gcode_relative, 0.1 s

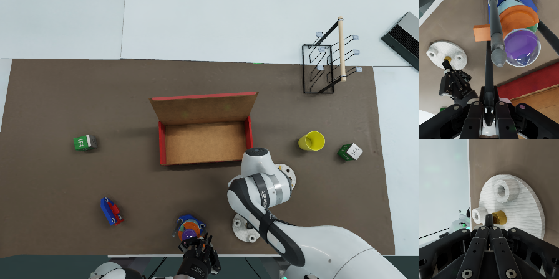R 247 -167 34, -79 -5 -61, 61 3 -79, 0. L 250 -1 192, 40 -28 -87, 57 82 -1, 13. Camera 458 11 882, 15 -2 -99, 1 -100 2

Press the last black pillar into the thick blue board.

T1 G91 G1 X0.0 Y0.0 Z0.0 A0.0 B0.0 C0.0 S0.1
T2 G91 G1 X-0.1 Y-0.3 Z0.2 A-0.1 B0.0 C0.3 S0.1
